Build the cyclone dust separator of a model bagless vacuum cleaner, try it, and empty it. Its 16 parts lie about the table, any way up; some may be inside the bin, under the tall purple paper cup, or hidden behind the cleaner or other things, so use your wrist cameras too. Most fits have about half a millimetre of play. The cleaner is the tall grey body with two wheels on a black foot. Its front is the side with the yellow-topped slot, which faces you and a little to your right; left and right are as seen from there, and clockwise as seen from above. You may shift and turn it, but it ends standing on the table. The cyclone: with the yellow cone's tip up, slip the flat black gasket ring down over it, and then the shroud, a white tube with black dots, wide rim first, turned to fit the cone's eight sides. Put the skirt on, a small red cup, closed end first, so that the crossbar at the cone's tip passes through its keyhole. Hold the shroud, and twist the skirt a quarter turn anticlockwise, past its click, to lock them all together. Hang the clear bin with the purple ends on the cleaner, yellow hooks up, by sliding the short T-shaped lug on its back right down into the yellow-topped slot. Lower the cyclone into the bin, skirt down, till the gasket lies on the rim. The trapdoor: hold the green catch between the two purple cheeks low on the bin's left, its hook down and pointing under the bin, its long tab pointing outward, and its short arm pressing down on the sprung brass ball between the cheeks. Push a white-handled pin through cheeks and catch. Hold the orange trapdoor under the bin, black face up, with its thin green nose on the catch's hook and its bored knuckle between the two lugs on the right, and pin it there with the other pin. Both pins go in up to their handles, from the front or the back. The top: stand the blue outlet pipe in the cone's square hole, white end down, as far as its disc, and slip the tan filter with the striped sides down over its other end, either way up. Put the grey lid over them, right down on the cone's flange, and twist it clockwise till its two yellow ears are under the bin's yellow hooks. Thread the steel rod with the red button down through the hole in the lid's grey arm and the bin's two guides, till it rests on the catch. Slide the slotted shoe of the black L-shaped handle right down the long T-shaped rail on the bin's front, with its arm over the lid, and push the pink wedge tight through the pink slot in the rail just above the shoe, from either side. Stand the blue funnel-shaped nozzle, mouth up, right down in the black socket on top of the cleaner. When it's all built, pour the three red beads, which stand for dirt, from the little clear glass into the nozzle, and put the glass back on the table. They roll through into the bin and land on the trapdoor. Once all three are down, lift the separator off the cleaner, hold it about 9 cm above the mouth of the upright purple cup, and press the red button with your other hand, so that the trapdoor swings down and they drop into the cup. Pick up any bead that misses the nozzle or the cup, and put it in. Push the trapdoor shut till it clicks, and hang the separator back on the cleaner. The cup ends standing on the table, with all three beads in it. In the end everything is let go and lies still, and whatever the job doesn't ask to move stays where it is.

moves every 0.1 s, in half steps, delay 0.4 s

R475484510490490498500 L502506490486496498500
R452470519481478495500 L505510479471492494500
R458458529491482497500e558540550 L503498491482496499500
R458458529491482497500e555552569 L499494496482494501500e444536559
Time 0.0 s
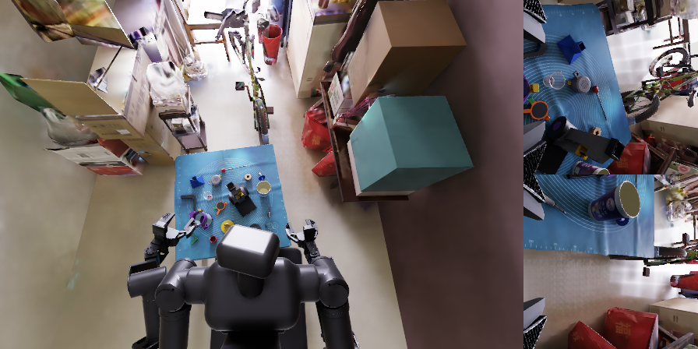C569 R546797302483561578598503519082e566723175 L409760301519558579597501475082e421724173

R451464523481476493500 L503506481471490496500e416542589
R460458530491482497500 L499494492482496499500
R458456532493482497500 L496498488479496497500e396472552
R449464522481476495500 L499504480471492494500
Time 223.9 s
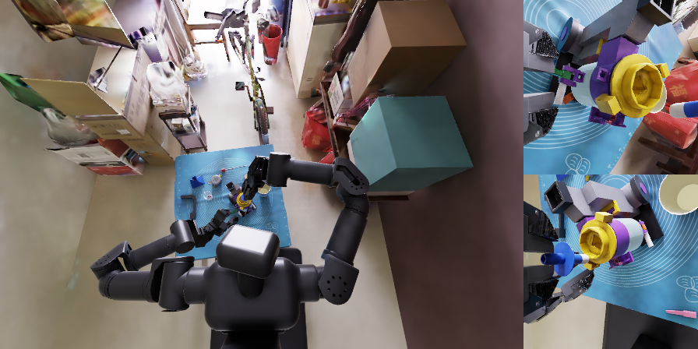C569 R479755321461587470528480406014e575678308 L461795306539576552578503438023e368712236

R496510503507476507490
R498512500505478505490
R500514500505478505490
R498514500505480505490
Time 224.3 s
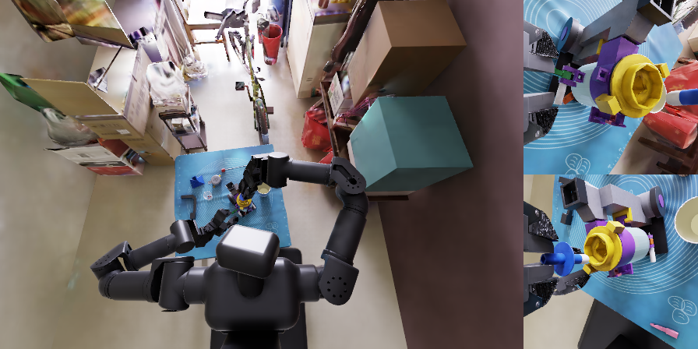C569 R477755322463587467550489414014e574678308 L461795306539576552578503438023e368712236

R500514500503484504490e494500501
R502512498503486504490
R504510501503486504490
R502510502503488504490
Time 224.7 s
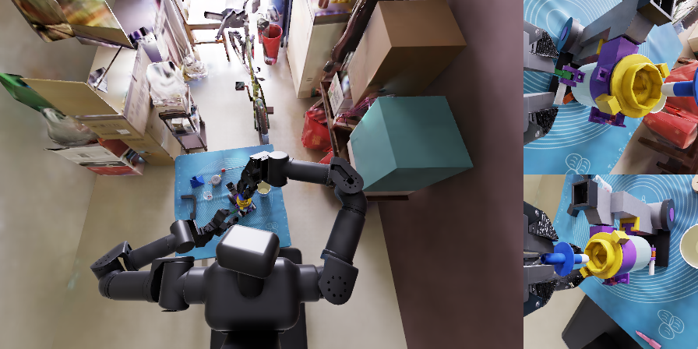C569 R476757322465587466565496424014e573680308 L461795306539576552578503438023e368712236

R500514502503490504490
R502516500502490502490
R502518500
R502518500
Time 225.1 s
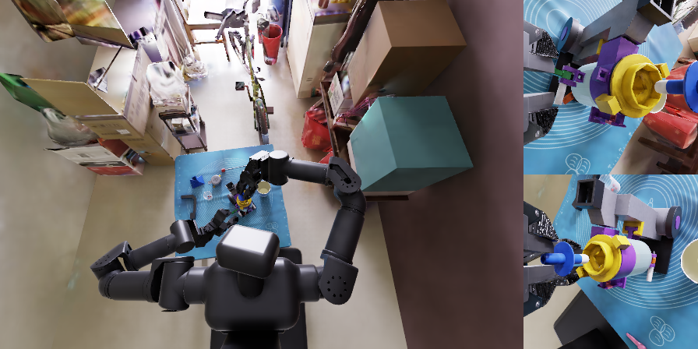C569 R476759322466587464573500431014e572680308 L461795306539576552578503438023e368712236

R502516500
R500514500
R500514500
R500514500
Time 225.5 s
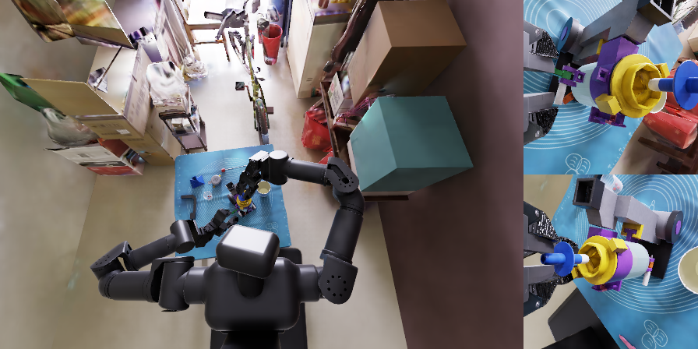C569 R476761322467587463576502436014e571682309 L461795306539576552578503438023e368712236

R502512500
R502508500
R502504500
hold
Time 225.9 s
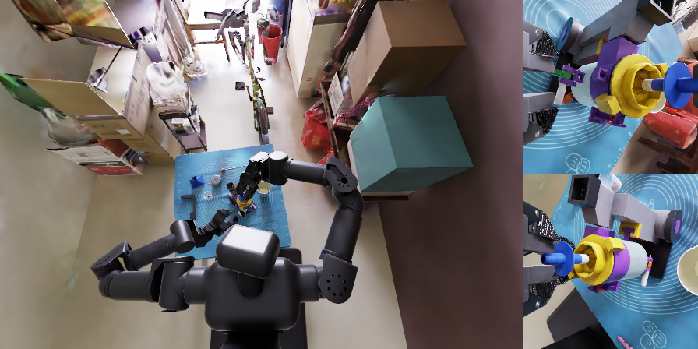C569 R476764322467587463576502436014e571683309 L461795306539576552578503438023e368712236

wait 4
R500504500500498500490
R500504498502498498490
R502504498
R500504498
R500506500
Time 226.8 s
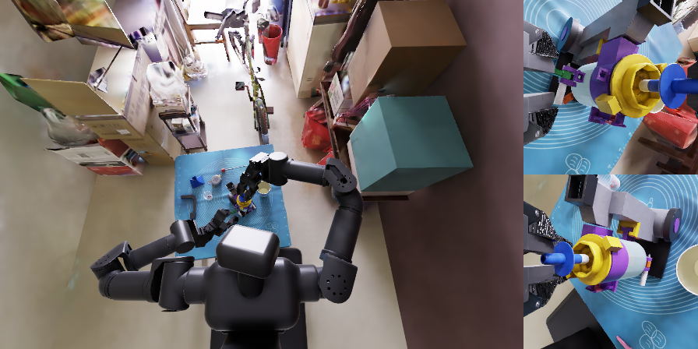C569 R476765322467587463577502436014e571684309 L461795306539576552578503438023e368712236

R498508500
R498512500
R498516500
R500516500
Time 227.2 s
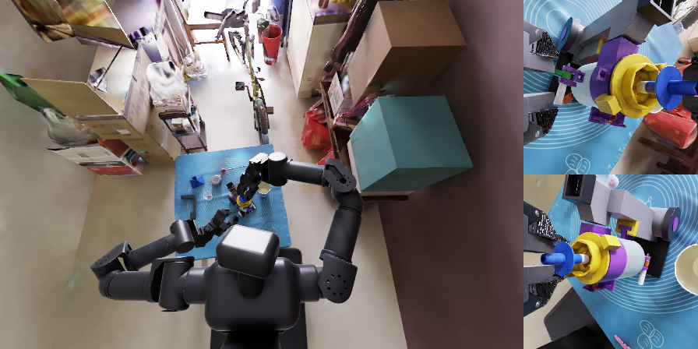C569 R476766322468587464577502436014e571684309 L461795306539576552578503438023e368712236

R500516498
R498510500
R498512498
R498514500
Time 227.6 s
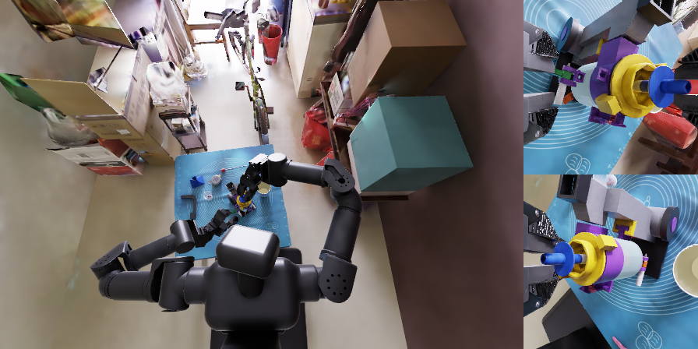C569 R476768322468588464577502436014e570685309 L461795306539576552578503438023e368712236

R500510498
hold
hold
hold
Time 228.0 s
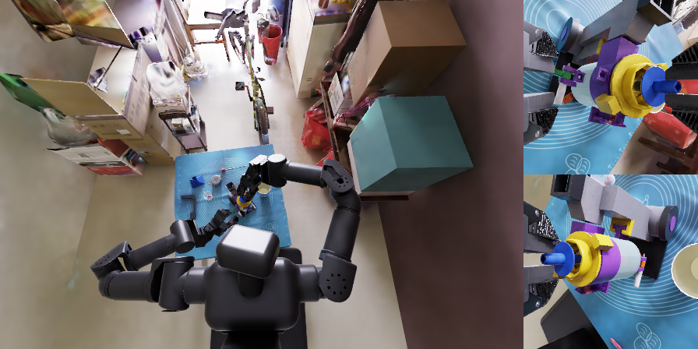C569 R476771322468588464577502436014e570686309 L461795306539576552578503438023e368712236

hold
R498502500
R498506500
R500508500
R502508500
R500506500
R500506500
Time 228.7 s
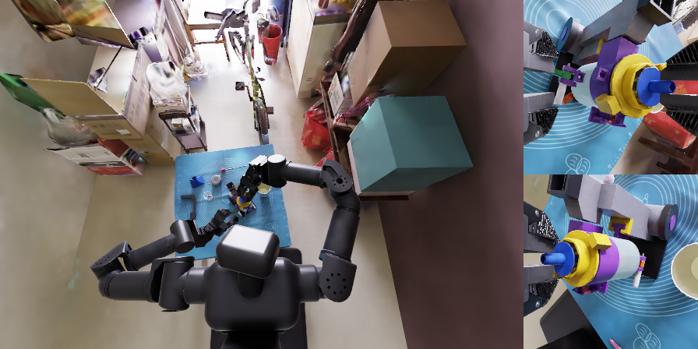C569 R476772322468588464577502436014e569687309 L461795306539576552578503438023e368712236

R500504500
hold
hold
hold
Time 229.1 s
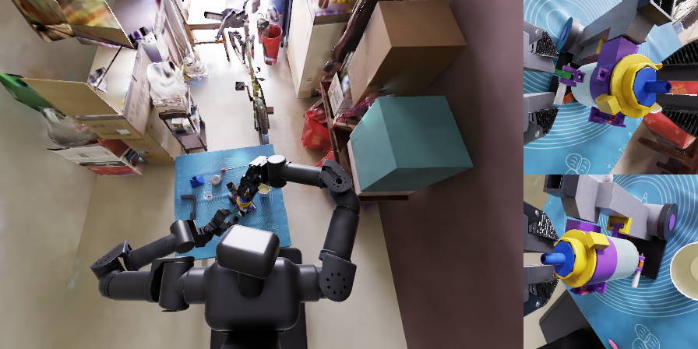C569 R476773322468588464577502436014e569688309 L461795306539576552578503438023e368712236

R500506500500498500490
R500510500
R502510500
R502510500
R500510500
R500508500
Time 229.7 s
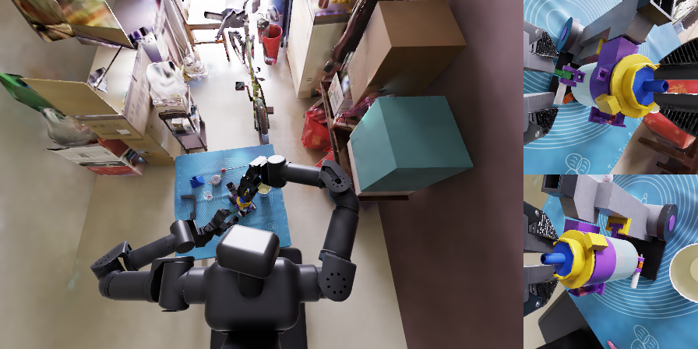C569 R476774322468588464577502437014e569688309 L461795306539576552578503438023e368712236

R500504500
hold
hold
hold
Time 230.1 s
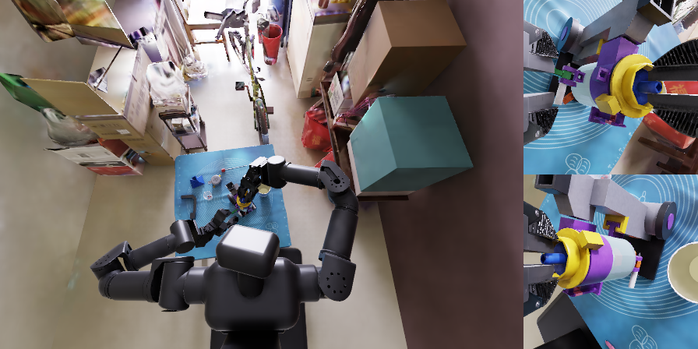C569 R476776322468588463578502437014e568689309 L461795306539576552578503438023e368712236

R500500500500500500514
R500500500500500500507
R500500500500500500505
hold
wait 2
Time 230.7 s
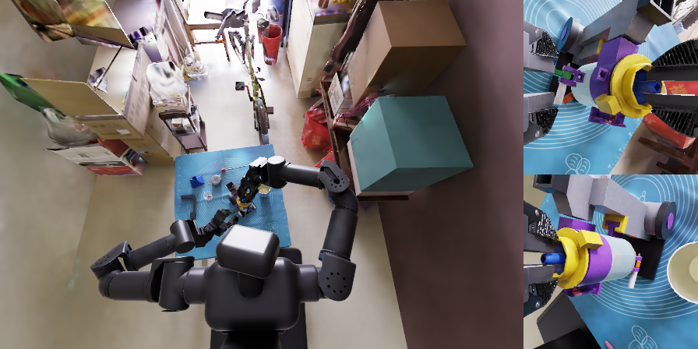C569 R476776322468588463577502437017e568689309 L461795306539576552578503438023e368712236

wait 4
R503492504 L478482499
R505482509 L453464497
R508474513 L439456497
R506480511 L461474496
R508476511 L460476506
R512468512 L451466513
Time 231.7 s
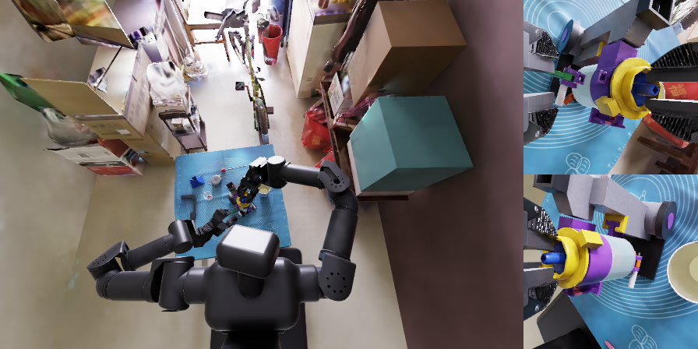C569 R477776322469587463578501437020e569689309 L458792306539576552578502438023e367707236

R511462517 L438458521
R505474509 L459474512
R503488504 L466482527499504504509
R502496500 L464482542495508505509
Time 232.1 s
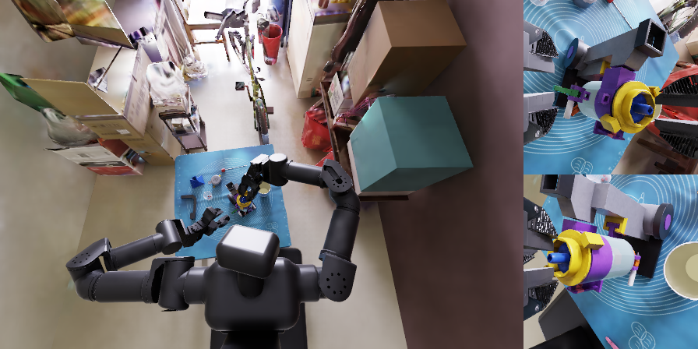C569 R478772324469587463578501437020e570687309 L449786306539576551578502438023e363690238

R500496500 L451472562497508509507
R500496500 L468480541499504506500
R500496500 L481488549499504506516
R500496500 L487498561493510507516
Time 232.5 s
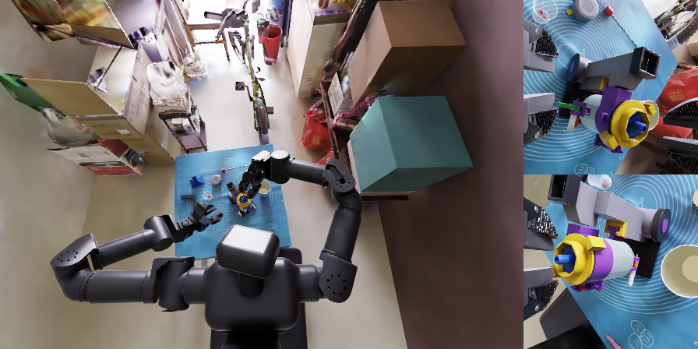C569 R479768326468588464577502437020e571685309 L441780310540578549576501436026e362677240

R500496500 L486490583495510507512
L491486562500504502505
L499490563502504502512e528598524
L498506565495510507511e540602551
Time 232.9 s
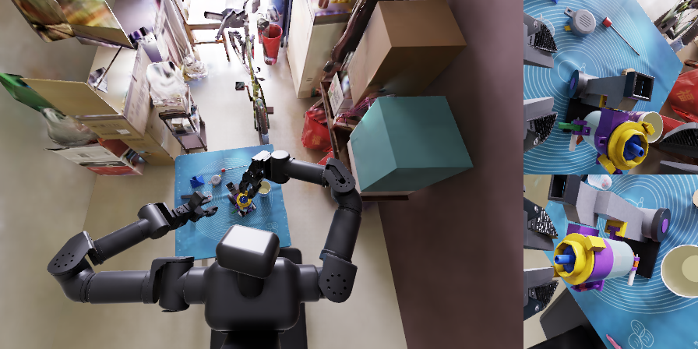C569 R479768326468588463577502437020e571685309 L436778319538582543572502431038e362681240

L504504580497510505509
L503498558501506504500
L504506552497506505509
L507514560493508507508
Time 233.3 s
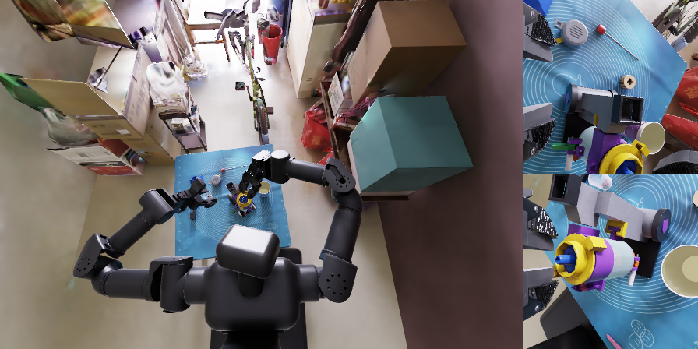C569 R479768326468588463577502437020e571685309 L434779331538585537568502426050e366703244

L509514573495510509507
L507506547497508505500
L509512545497506505500
L514522556495508507500
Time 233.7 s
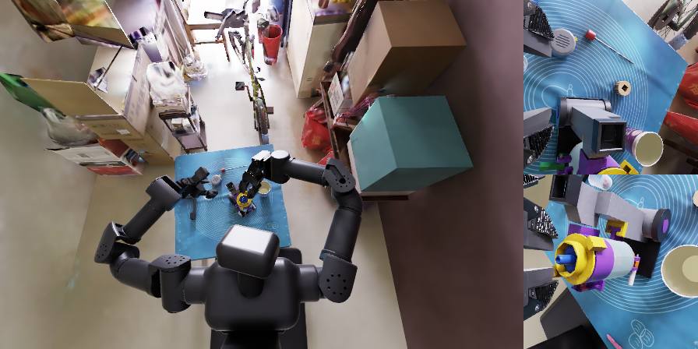C569 R479768326468588463577502437020e571685309 L434780343537587533563502422059e373713256

L522526565495512507500
L513516545497508505500
L514520540497506507500
L525530547495508507500
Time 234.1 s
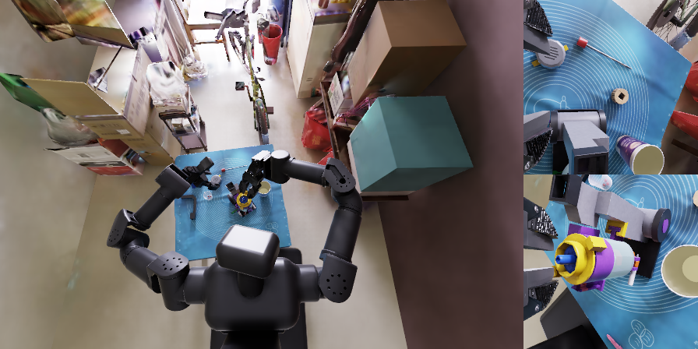C569 R479768326468588463577502437020e571685309 L436783354535590527559502419064e379714268

L536536553495510507500
L519524536497506505500
L523526529
L530536536
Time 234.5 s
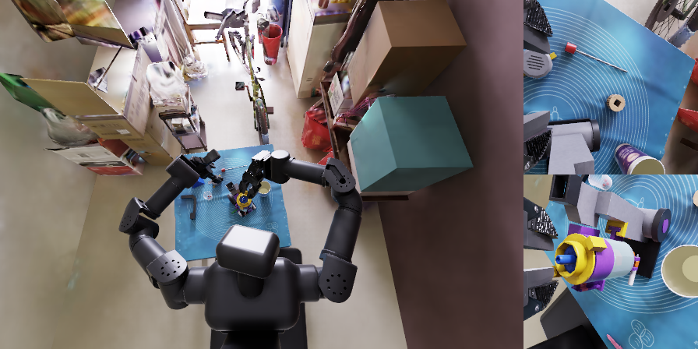C569 R479768326468588463577502437020e571685309 L440788364533592522553501415064e387714279

L544544538498504502500
L526528526
L527530520
L536540525
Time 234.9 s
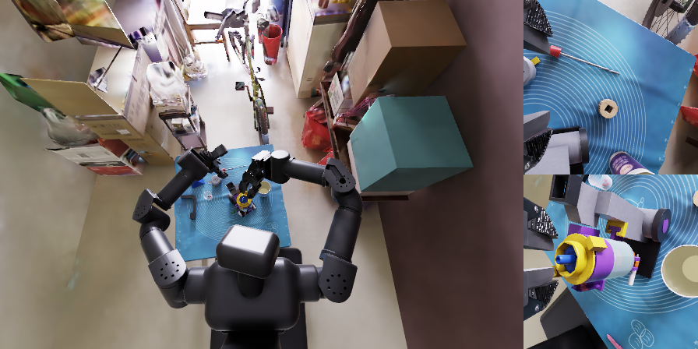C569 R479768326468588463577502437020e571685309 L446793372532593519550500414064e397715288

L550550525
L531532516
L530532514
L539540518
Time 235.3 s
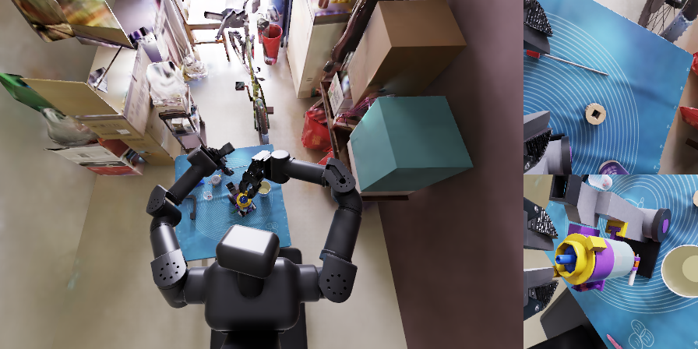C569 R479768326468588463577502437020e571685309 L453800378532593518549500413064e408716293

L555548514
L532532509
L518526487
L514526472
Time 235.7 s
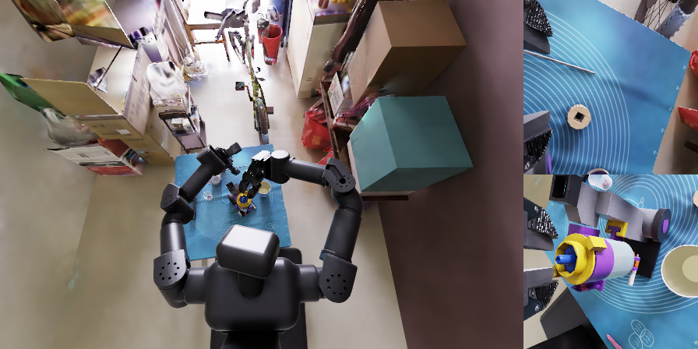C569 R479768326468588463577502437020e571685309 L462808381532593518549500413064e419718296

L520532461
L516526469
L509518476
L505514479
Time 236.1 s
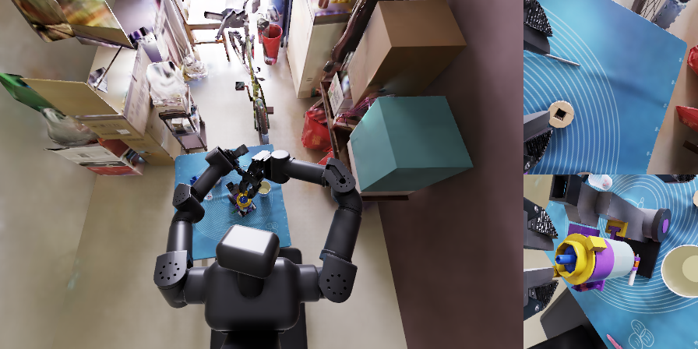C569 R479768326468588463577502437020e571685309 L469814382531593518549501413064e428720298

L503512481
L502510484
L500508488
L500508488
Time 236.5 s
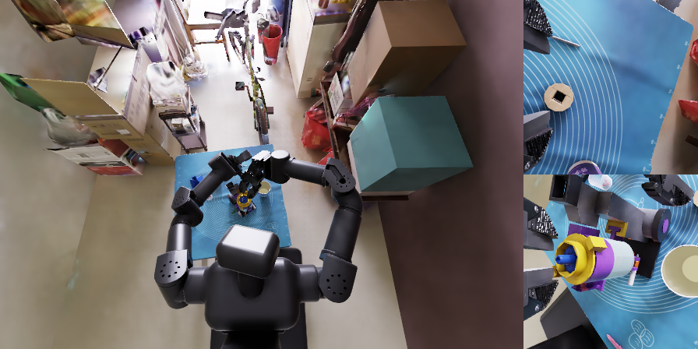C569 R479768326468588463577502437020e571685309 L472818376531593518549501413064e426723295

L501508490
L501508490
L499508490
L499506492
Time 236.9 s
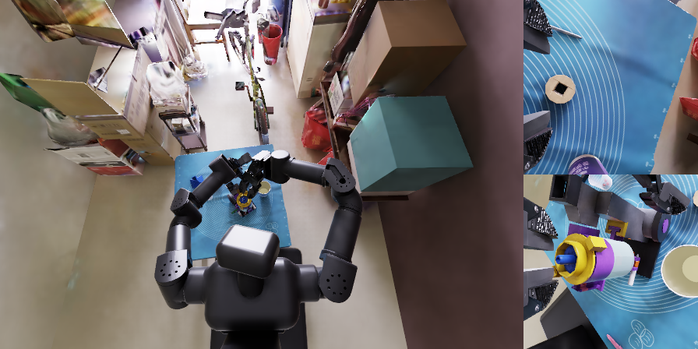C569 R479768326468588463577502437020e571685309 L473820373531593518549501413064e425725293

L497504496
L496502499
L496502499
L496502499
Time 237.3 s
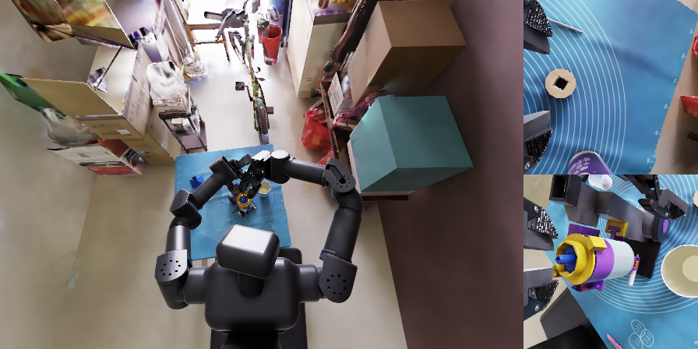C569 R479768326468588463577502437020e571685309 L474821371531593518549500413064e424726292

L498502498
L496502499
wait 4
L502516502
L507530505
L509524503
L506522501498502502500
L505522503
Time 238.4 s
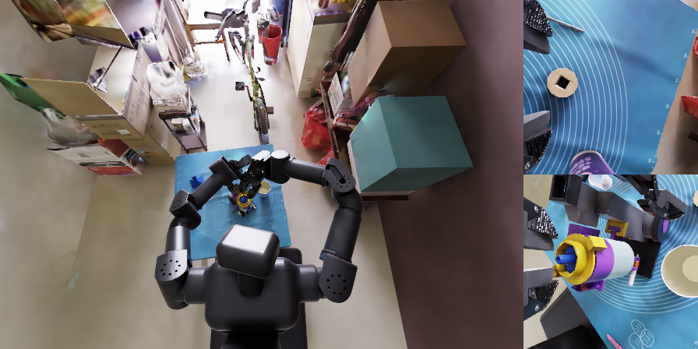C569 R479768326468588463577502437020e571685309 L474821371531593518549500413064e424726292

L507520503
L505512503
L505510503
L505508503
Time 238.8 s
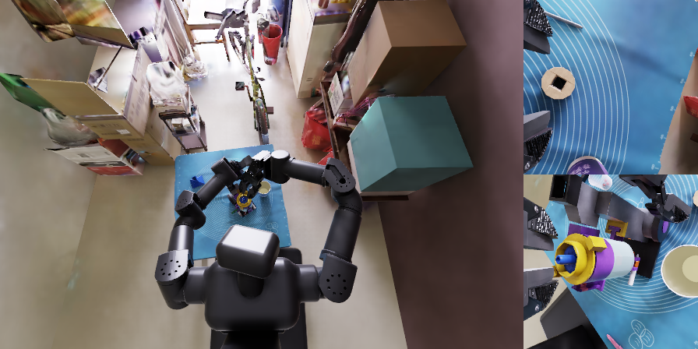C569 R479768326468588463577502437020e571685309 L475827372531593517549500413064e429727293

L504508501
L504506501
L505506503e519490507
L505506503e524490509
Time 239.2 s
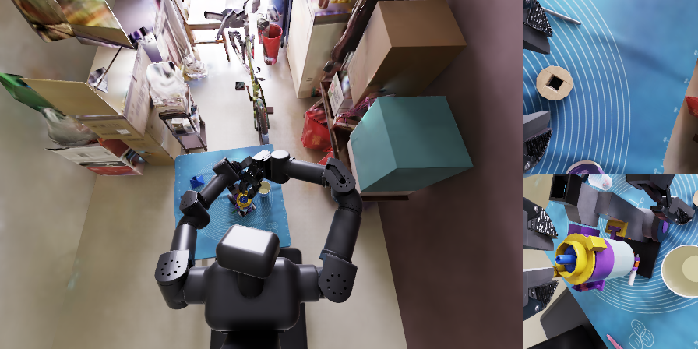C569 R479768326468588463577502437020e571685309 L475830372531594517549500413064e433727293

L501506506
L503504504
hold
L502498502500502502460
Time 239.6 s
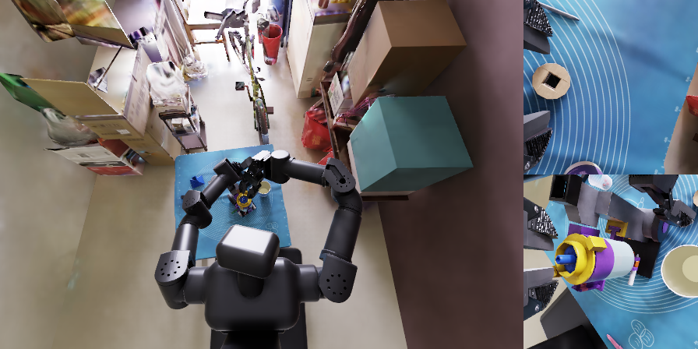C569 R479768326468588463577502437020e571685309 L476831372531594517549500413064e436726294

L502498502500502502460
L502498502500500500460
L500500500500500500460
L500500500500500500460
